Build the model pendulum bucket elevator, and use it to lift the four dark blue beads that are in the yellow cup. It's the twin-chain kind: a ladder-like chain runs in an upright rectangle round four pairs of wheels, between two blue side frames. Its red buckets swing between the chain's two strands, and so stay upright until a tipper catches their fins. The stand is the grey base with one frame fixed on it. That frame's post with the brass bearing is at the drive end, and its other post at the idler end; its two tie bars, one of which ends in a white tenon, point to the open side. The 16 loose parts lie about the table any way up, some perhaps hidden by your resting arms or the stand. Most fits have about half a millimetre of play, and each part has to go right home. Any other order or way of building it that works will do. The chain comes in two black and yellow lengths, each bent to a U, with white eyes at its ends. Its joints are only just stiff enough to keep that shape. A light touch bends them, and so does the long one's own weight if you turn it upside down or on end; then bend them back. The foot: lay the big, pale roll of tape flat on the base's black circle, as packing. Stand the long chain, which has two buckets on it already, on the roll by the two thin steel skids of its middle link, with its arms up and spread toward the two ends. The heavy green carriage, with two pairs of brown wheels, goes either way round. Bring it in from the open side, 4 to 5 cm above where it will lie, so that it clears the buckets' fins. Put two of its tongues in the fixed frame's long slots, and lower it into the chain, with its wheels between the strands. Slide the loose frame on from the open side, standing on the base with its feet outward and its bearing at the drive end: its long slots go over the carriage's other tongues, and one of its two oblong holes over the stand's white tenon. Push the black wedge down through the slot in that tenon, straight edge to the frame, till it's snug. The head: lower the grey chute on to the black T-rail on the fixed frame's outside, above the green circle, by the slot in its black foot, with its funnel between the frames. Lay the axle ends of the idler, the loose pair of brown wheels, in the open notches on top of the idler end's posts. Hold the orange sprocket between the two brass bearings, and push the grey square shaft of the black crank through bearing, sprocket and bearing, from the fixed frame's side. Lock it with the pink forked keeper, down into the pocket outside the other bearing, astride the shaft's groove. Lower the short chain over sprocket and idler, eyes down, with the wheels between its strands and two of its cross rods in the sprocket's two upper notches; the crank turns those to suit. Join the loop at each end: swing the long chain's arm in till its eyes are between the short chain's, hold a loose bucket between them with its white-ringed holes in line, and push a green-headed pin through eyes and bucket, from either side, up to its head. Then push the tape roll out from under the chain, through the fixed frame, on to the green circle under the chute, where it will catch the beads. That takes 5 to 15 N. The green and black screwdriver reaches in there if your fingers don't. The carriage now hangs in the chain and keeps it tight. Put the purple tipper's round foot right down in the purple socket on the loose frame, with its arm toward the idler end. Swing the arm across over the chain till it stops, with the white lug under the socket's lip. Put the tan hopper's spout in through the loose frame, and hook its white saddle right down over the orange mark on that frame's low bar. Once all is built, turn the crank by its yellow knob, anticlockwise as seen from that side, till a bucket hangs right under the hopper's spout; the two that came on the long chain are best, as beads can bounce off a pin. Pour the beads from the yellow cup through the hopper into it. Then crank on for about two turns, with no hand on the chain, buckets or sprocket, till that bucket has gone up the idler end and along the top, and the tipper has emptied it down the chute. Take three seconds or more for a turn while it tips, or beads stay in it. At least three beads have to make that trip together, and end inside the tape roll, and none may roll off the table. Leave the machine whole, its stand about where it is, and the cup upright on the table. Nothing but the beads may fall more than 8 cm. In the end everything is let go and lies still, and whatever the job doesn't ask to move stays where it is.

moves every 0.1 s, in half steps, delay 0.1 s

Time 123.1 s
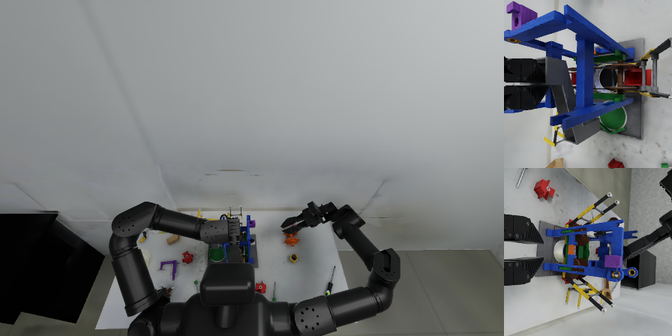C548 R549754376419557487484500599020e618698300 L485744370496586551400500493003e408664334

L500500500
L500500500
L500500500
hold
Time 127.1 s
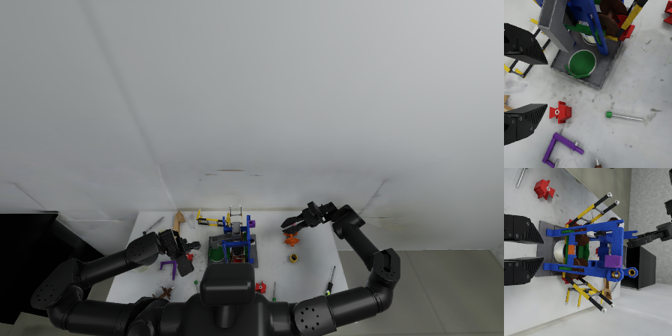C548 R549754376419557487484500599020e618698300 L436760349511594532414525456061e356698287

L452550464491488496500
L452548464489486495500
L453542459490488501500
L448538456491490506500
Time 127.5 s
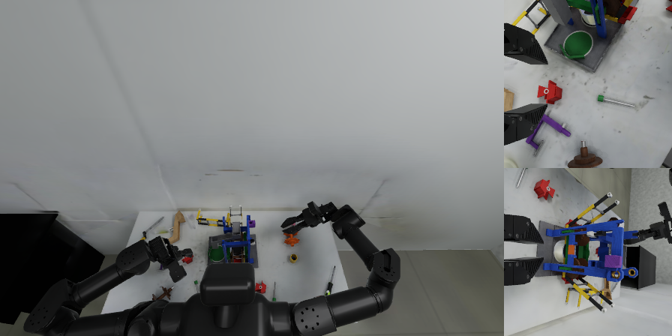C548 R549754376419557487484500599020e618698300 L426769342511596527418524447061e355708273

L453534455491492506500
L453532452491492506500
L451530451492492509500
L453528452493492510500
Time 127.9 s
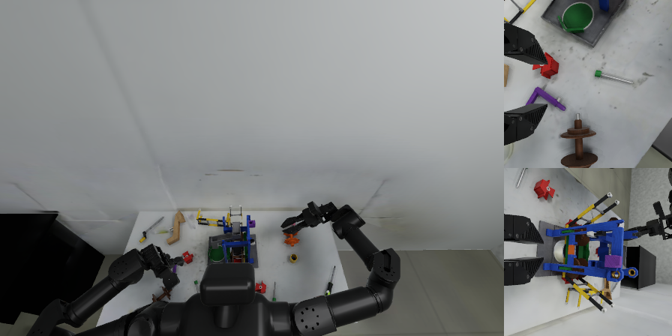C548 R549754376419557487484500599020e618698300 L415775333505597522421517441061e357714259

L451526454493494510500
L451526451493494510500
L452524456493492510500
L469516470496496507500
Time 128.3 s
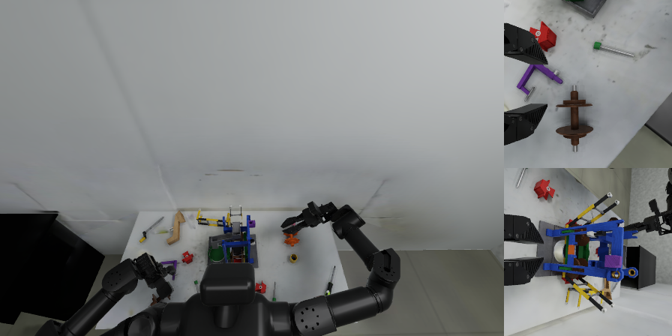C548 R549754376419557487484500599020e618698300 L406780324497598518423509437061e361717247

L475512476497498505500
L475514476497496505500
L475514476496496507500
L480510480497498505500e504480483
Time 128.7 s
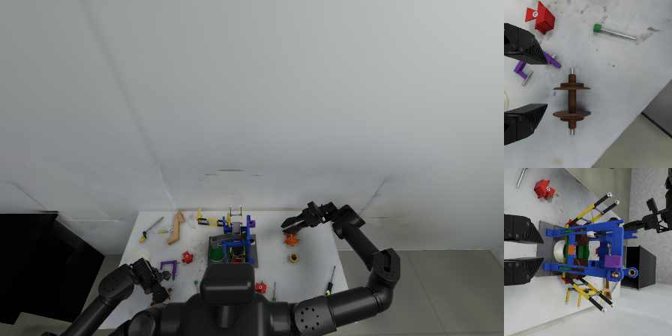C548 R549754376419557487484500599020e618698300 L401783319493598516424505435061e363717241

L484508485498498503500e503478485
L484508487
L488506490498498503500
L489506491
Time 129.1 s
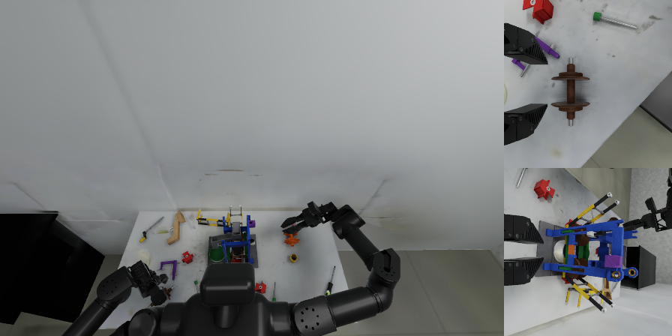C548 R549754376419557487484500599020e618698300 L397784316490598514425502434061e364714238

L490506489
L490506489499500502500
L493504493e498482496
L495502497e497482501
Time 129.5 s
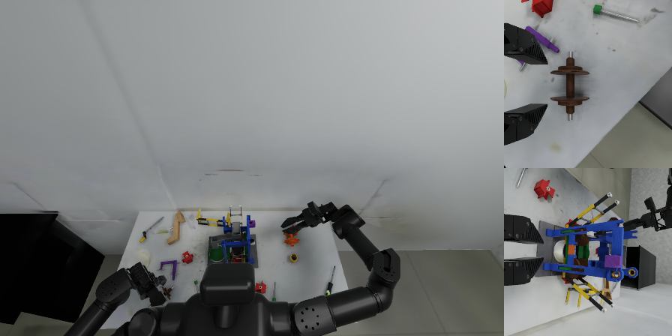C548 R549754376419557487484500599020e618698300 L396785315489598514426501433061e365714237

L497502498
hold
hold
L498520503
L494538506
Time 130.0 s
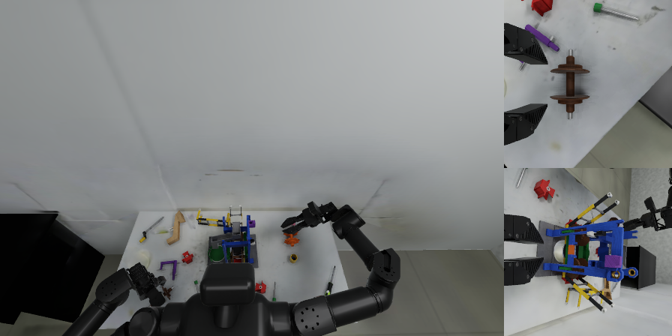C548 R549754376419557487484500599020e618698300 L395785314489598514426501433061e365712236

L498528499
L498526499
L499528502
L498530499
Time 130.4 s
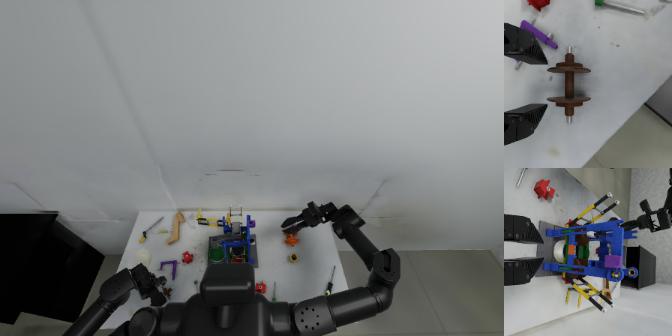C548 R549754376419557487484500599020e618698300 L394791316488598514426501433061e364712238

L499518497
L498514499
L499516502
L498516499
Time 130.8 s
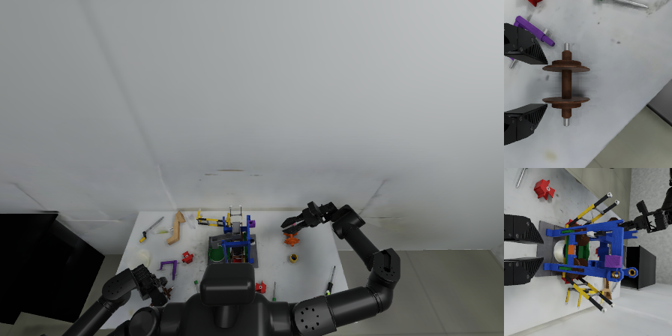C548 R549754376419557487484500599020e618698300 L394795316488598514426501433061e363712239

L499516497
L498514499
L500514500
L500512500
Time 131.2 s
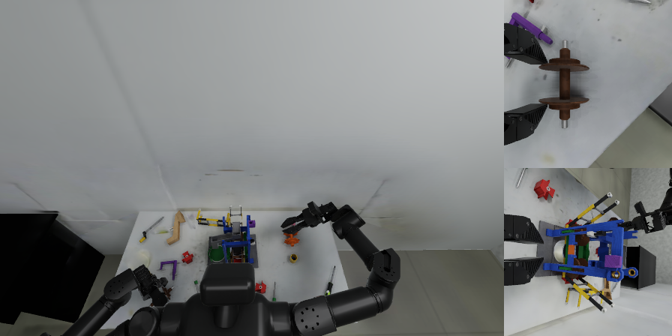C548 R549754376419557487484500599020e618698300 L394797316489598514426501433061e363712240

L501508498
L499504497
hold
hold
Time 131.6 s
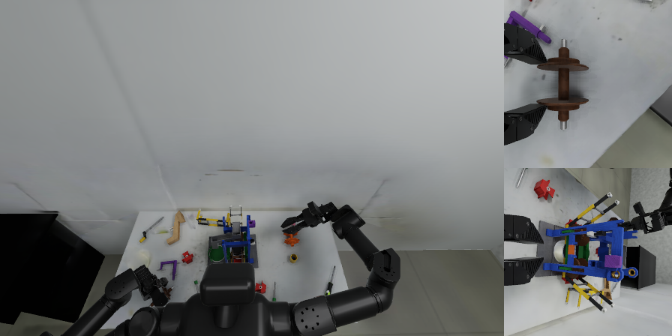C548 R549754376419557487484500599020e618698300 L394799317489598514426501433061e362712241

L501502498499498502460
L501502498499498502460
L501500498500500500460
L501500498500500500460
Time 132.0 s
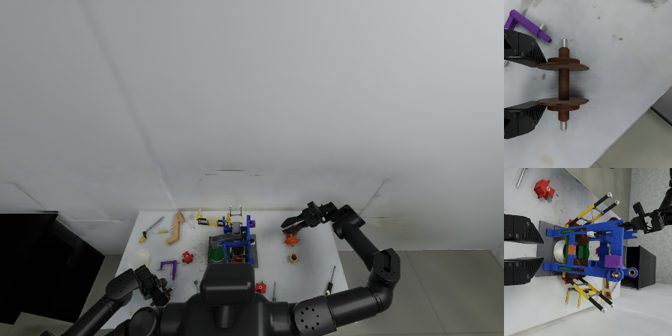C548 R549754376419557487484500599020e618698300 L393799317488598514426500432053e362712241

L500500500500500500460
L500500500500500500460
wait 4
L500476500
L500450500
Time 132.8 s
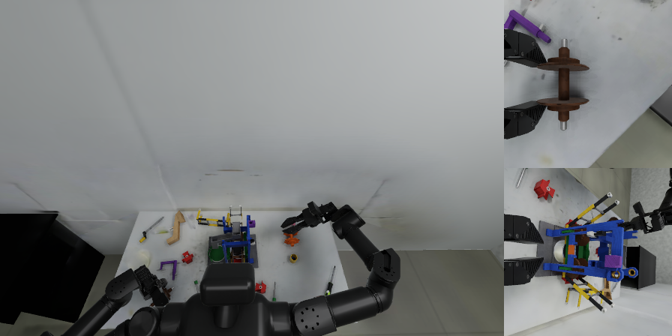C548 R549754376419557487484500599020e618698300 L394798316488598513426500433053e362712241

L503434509
L509432515503502499490
L537430527502508497490
L560426540502512497490
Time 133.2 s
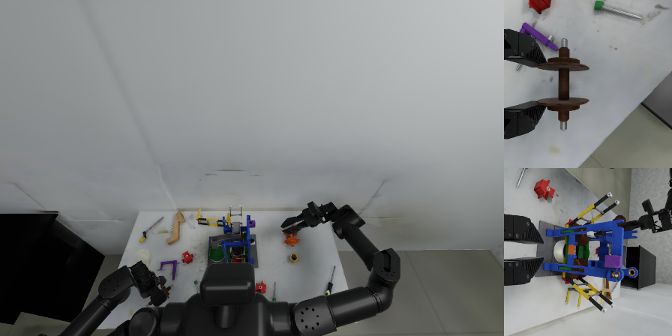C548 R549754376419557487484500599020e618698300 L396787316490599512425500433053e362712242

L575426547503514495490
L576428548504514493490
L577428546504514493490
L577428546503514495490
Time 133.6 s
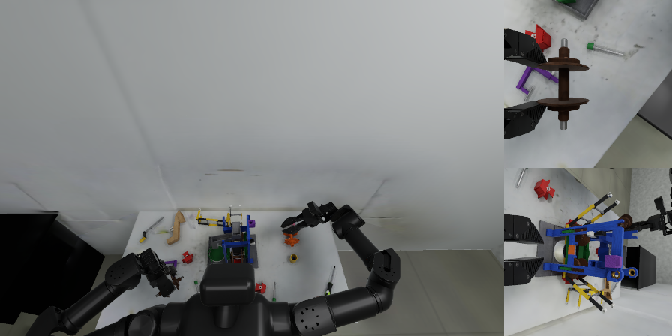C548 R549754376419557487484500599020e618698300 L411773324496599512420504440053e357710259

L576428548503516495490
L576428548503516495490
L576428548504514493490
L576428548504512493490
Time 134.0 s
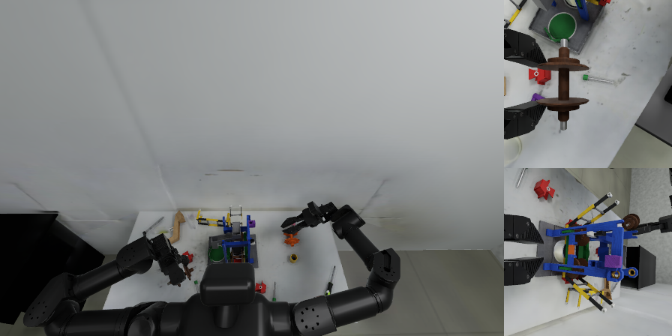C548 R549754376419557487484500599020e618698300 L428759332502599512414508449053e356701282

L578428549504512493490
L578426549504514493490
L578426549504514493490
L580426550503512492490
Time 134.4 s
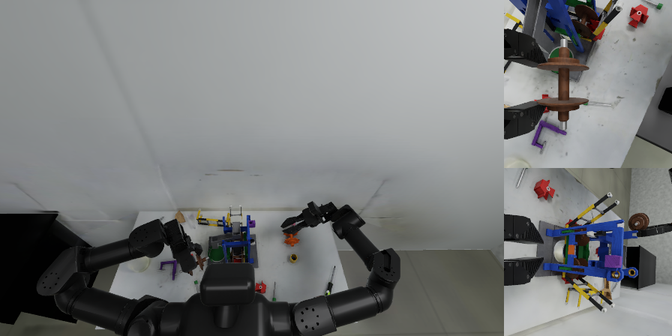C548 R549754376419557487484500599020e618698300 L444746340508599512410512458053e362688301

L581428548503512492490
L580428546503512492490
L581426544503514492490
L580426546503514492490
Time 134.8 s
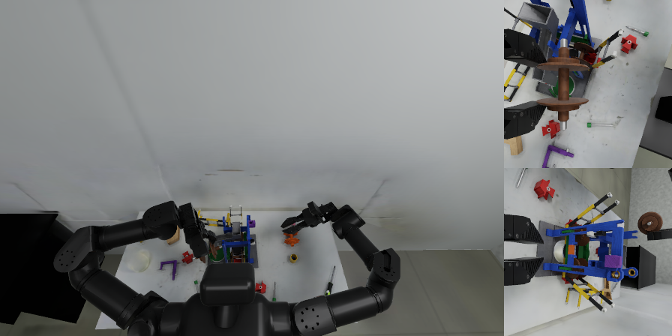C548 R549754376419557487484500599020e618698300 L458734347513599511407516465053e371679314

L573440541502512494490e562452541
L563454535502510497490e558456531
L556462532503510499490
L556490527506514509490
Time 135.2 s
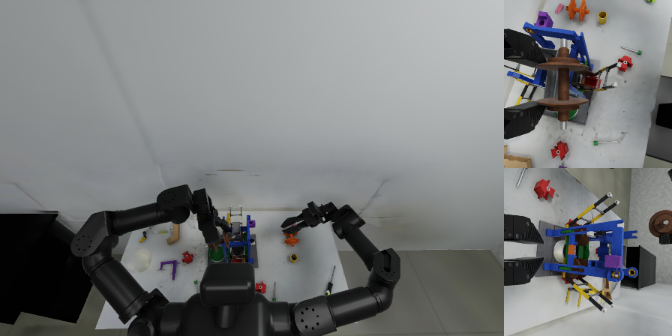C548 R549754376419557487484500599020e618698300 L474722355517598510405519475053e385669324

L554514524509514515490
L545526515508512517490
L524516511503506509490e543478511
L519516508502506508490e534478506
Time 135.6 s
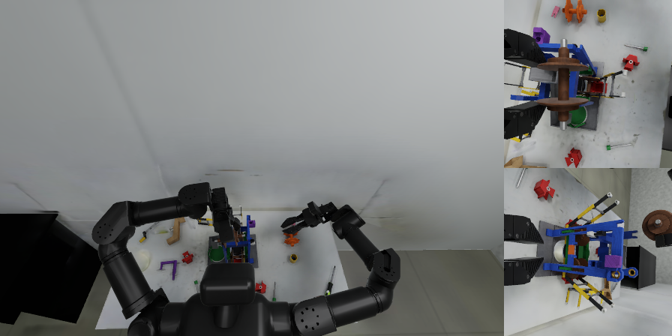C548 R549754376419557487484500599020e618698300 L484724359509599514402511485053e398665331

L517514511505506511490
L519516508505506511490
L514510507504504508490
L510508507504504505490
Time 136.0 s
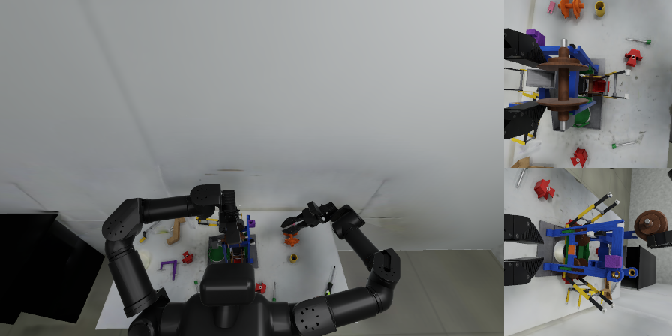C548 R549754376419557487484500599020e618698300 L487727360504599515401506489053e404663333

L508508505502504504490
L508508505502504504490e520486499
L509510504501502506490e521484497
L508506505504502505490
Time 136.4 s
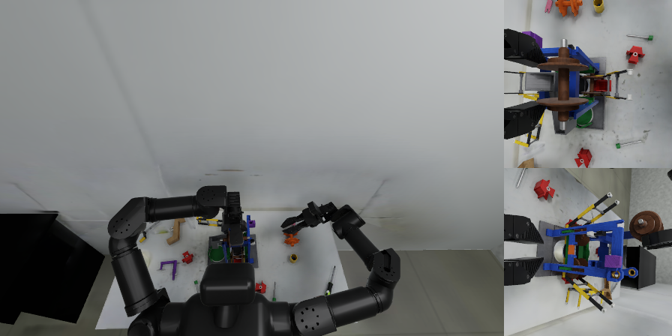C548 R549754376419557487484500599020e618698300 L489729361501599517400503492053e408662333

L507504504
L502500504
hold
hold
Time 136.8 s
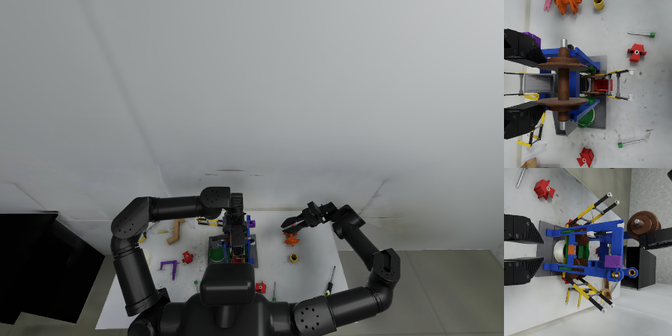C548 R549754376419557487484500599020e618698300 L490730362499598518400501493053e411660334

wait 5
L502504501
L502510501
L500514500501502503490
L499512497
L501512496
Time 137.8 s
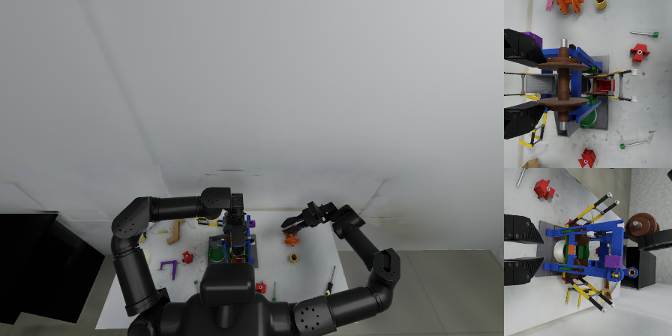C548 R549754376419557487484500599020e618698300 L490731363499598519400501493053e411660334

L501514496
L499518497500500500490
L499514497
L498512496
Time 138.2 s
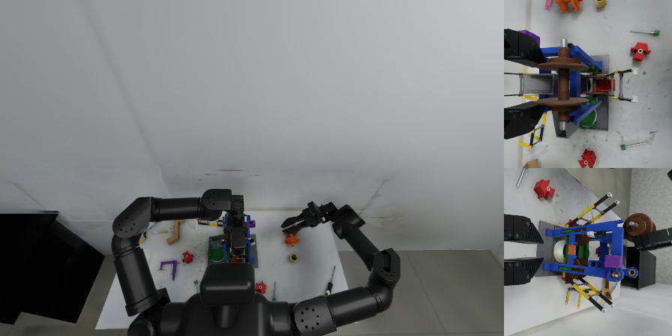C548 R549754376419557487484500599020e618698300 L490733362499598520400500493053e411661334

L499514497
L499516497
L499512497
L499512497
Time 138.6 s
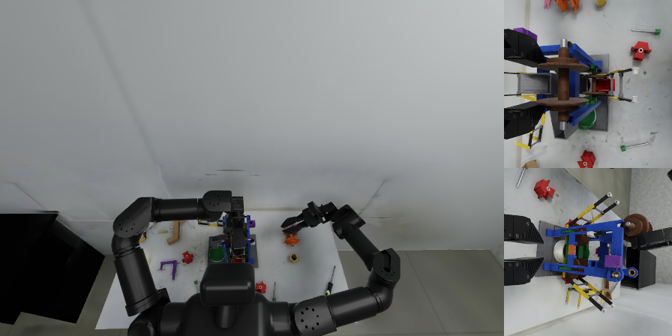C548 R549754376419557487484500599020e618698300 L490735362499598520400500493053e411661334

L499514497
L499518497
L499512497
L501512496
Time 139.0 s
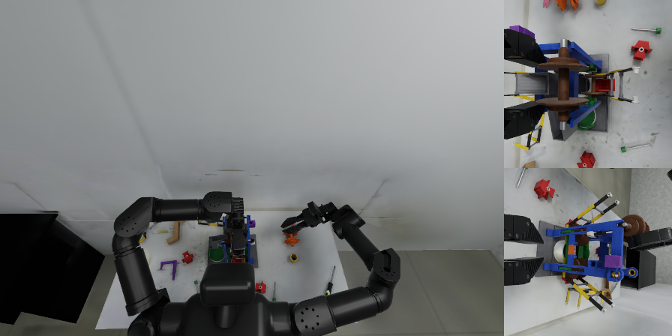C548 R549754376419557487484500599020e618698300 L490737363499598520400500493053e411662335

L501514496
L501518496
L499514497
L499512497
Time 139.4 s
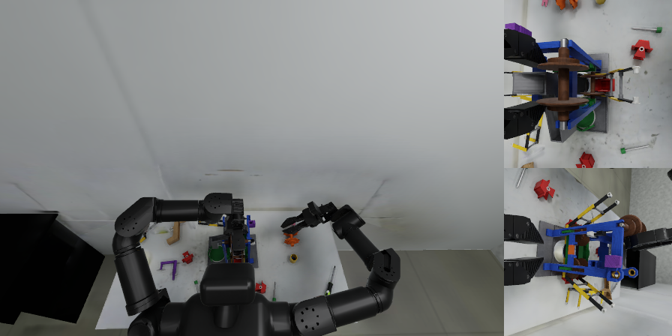C548 R549754376419557487484500599020e618698300 L490739362499598520400500493053e411663335

L499514497
L499518497
L499514497
L501508498
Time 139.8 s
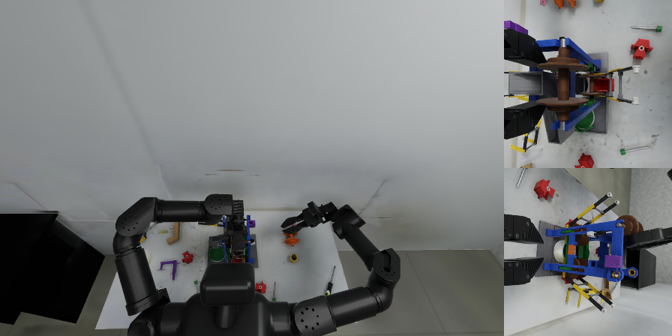C548 R549754376419557487484500599020e618698300 L490741362499598520400500493053e411663335

L500500500
hold
hold
hold
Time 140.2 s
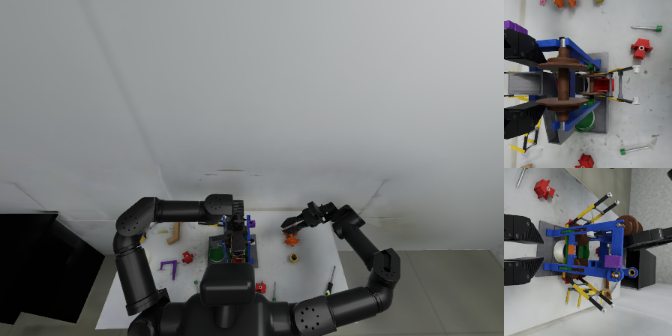C548 R549754376419557487484500599020e618698300 L490741362499598520400500493053e411663335

hold
R500500500500500500540 L500500500500500500514
R500500500500500500540 L500500500500500500509
R500500500500500500533 L500500500500500500508
R500500500500500500514
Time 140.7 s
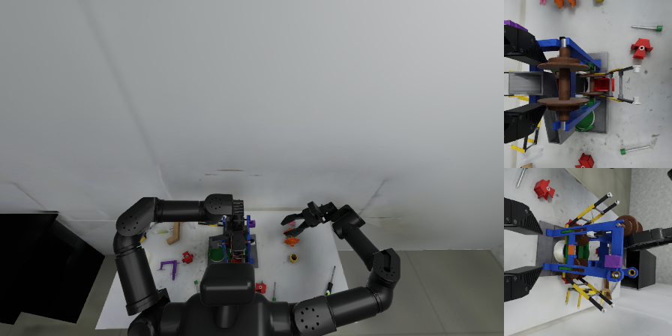C548 R549754376419557487484500599053e618698300 L490741363499598520400500493060e411663335

R500500500500500500505
hold
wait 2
R522522507502504487500 L501480496
R543544514502508475500 L501460491
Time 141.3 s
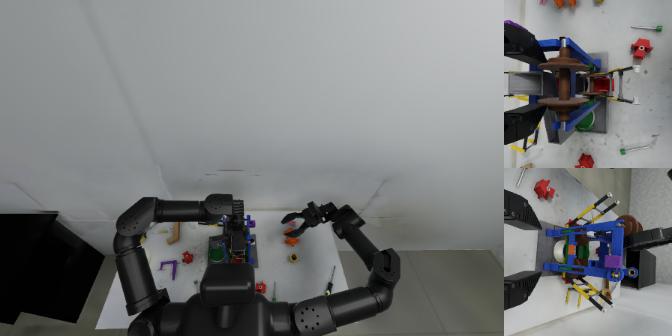C548 R549754376419557487484500599062e618698300 L490741362499598520400500493061e411663335

R539536514503508478500 L502458494
R536538514503506478500 L493458496502498497500
R544546517502508475500 L483456496501494496500
R537540513500508478500 L485460497502494497500
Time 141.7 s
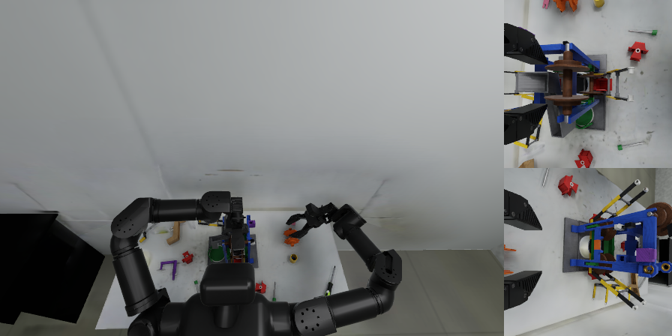C548 R558764379431572493490501599062e619698299 L489733361500598519400501492061e409661333

R537536513500506478500 L467486507500488493500
R541542515502506475500 L444508513498480489500
R539540514503506478500 L437516516499476487500
R537540513503506478500 L439522513499478487500
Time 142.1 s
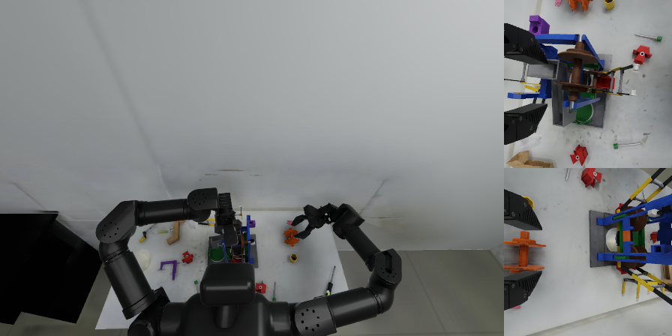C548 R567773382444583496495501600062e618698299 L481731362504598519402507481061e399662329

R542546516503508473500 L436524513499476487500
R537540513501508477500 L441524514498478489500
R517520504500502488500 L443524510497478486500
R502506501 L438528510498474482500
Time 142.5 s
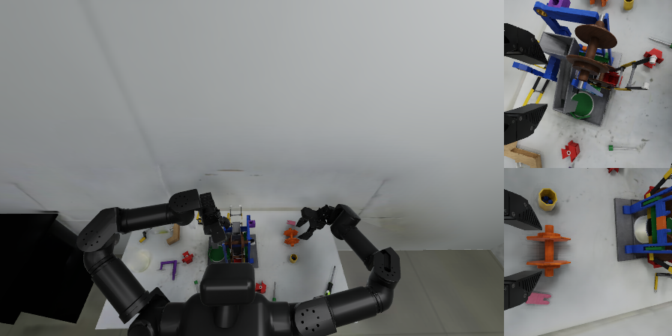C548 R575781384457590500501500600062e618698300 L469735365510598519408516465061e386667323

L453524505498480489500
L456526502496480488500
L446528505496474481500
L456524505497480486500
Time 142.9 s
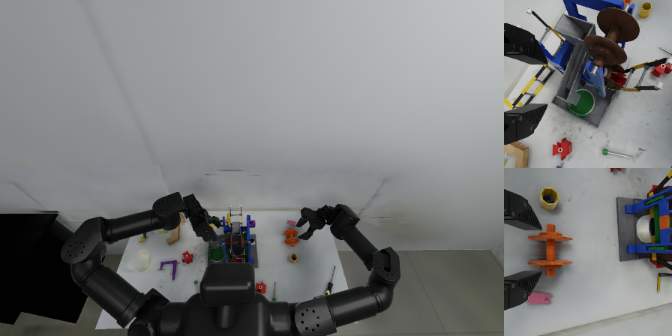C548 R575781384458591500500500600062e618698300 L459739367517596520417525451061e375674316

L458524501496480488500
L447528504497474483500
L456522505497480486500
L460522502497482486500
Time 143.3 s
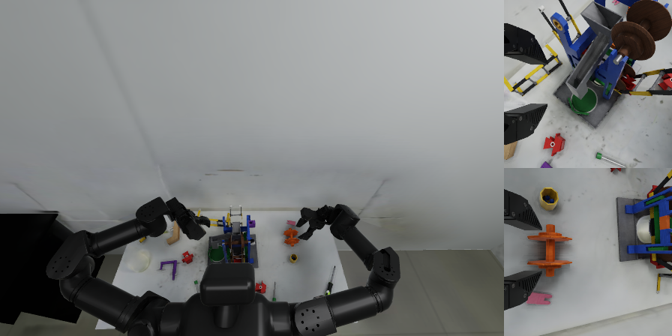C548 R575781384458591500500500600062e618698300 L449744368524595521429532437061e365683306

L448528506497476483500
L460524502496480488500
L460524502497480486500
L448526506498476482500
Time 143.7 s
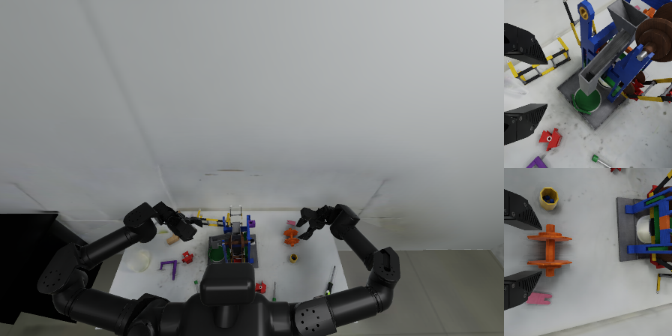C548 R575781384458591500500500600062e618698300 L440748369530593524442537428061e360690297

L457524503494482487500
L460522502497482486500
L448526506498474482500
L457524503496480488500
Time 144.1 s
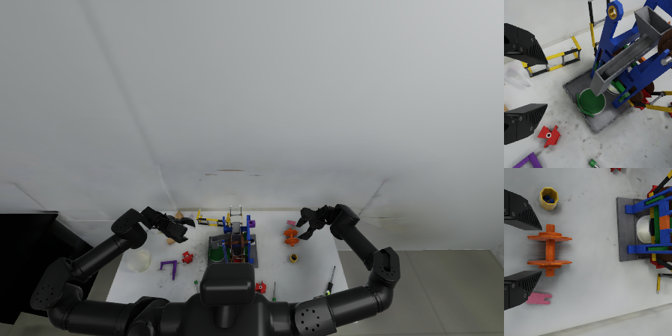C548 R575781384458591500500500600062e618698300 L431752370536589527458541419061e356697288

L459522504496480488500
L447526508496474481500
L459524504495480485500
L459524504497480486500
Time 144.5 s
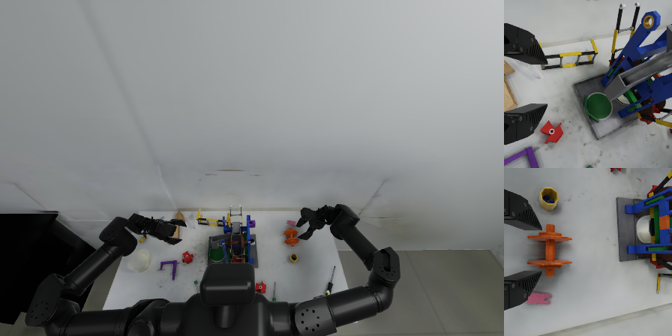C548 R575781384458591500500500600062e618698300 L421757371541586531476543413061e355704278

L448526506498474482500
L457524503497480486500
L459522504497482486500
L448526506496476481500
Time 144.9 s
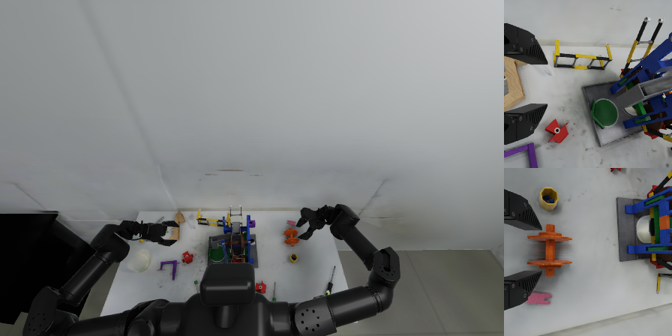C548 R575781384458591500500500600062e618698300 L413761373544582536493543410061e355709271

L455524504496480488500
L457522503496480488500
L447526508498474482500
L456524505497480486500
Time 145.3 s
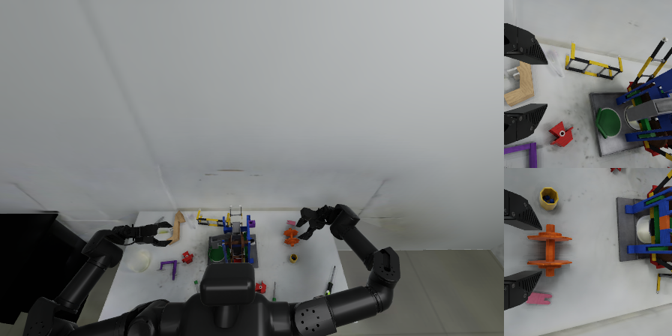C548 R575781384458591500500500600062e618698300 L403765374547578541511541410061e356712266

L457524503496480488500
L447524508498474482500e509526479
L456524505497480486500e507524483
L460520507497480486500
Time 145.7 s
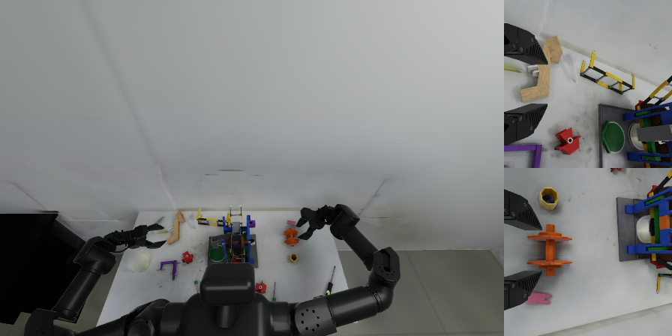C548 R575781384458591500500500600062e618698300 L394770375548574547530536412061e357715262

L447520511498474482500
L455520506497480486500
L457520507499480487500
L447522511499474483500
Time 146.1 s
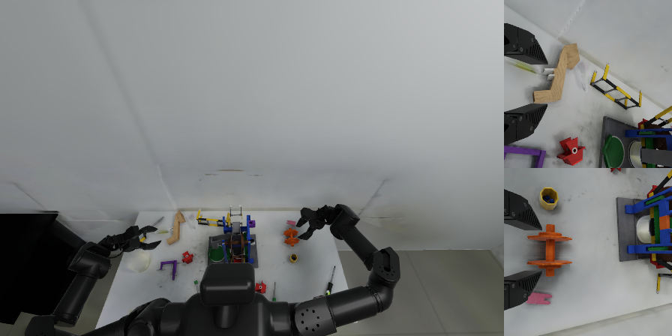C548 R575781384458591500500500600062e618698300 L385774376548571552546531417061e358718260

L456522505497480486500
L456520505497480486500
L446522510498474482500
L455522506499480487500
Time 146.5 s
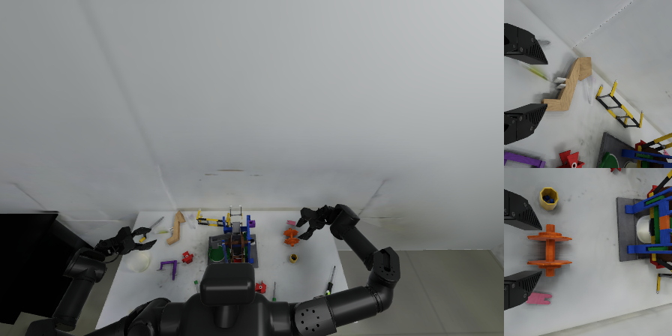C548 R575781384458591500500500600062e618698300 L376778377547566558561523425061e358720259

L457520507499480487500
L445522511498474482500
L456522505498480489500
L461520505499482490500
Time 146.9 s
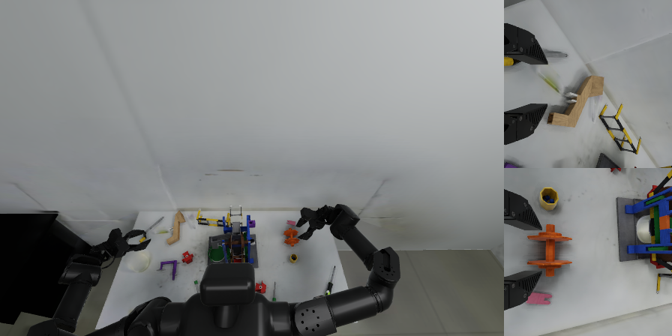C548 R575781384458591500500500600062e618698300 L366783379544563564574515435061e359722259

L458516509499480487500
L453522505497480486500
L473512504498488492500
L480508506499490494500
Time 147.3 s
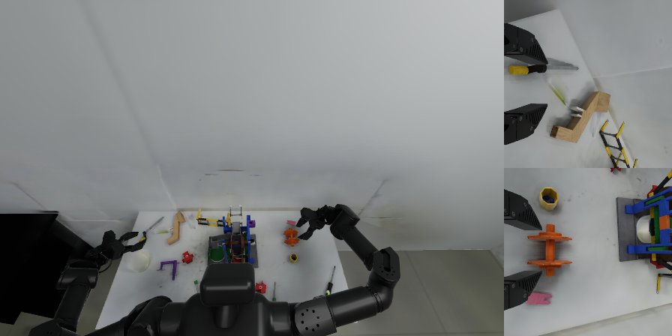C548 R575781384458591500500500600062e618698300 L358786379541560569583507444061e359723260

L478506507500490493500
L478510505499490494500
L482508505501492496500
L485504505501494496500e505514503
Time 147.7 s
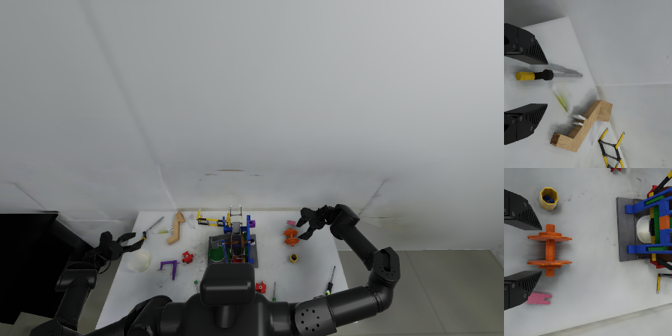C548 R575781384458591500500500600062e618698300 L355788380539560570586504449061e360724260

L485504505501494496500
L488504504501494496500
L489504505499494497500
L489506502499494497500
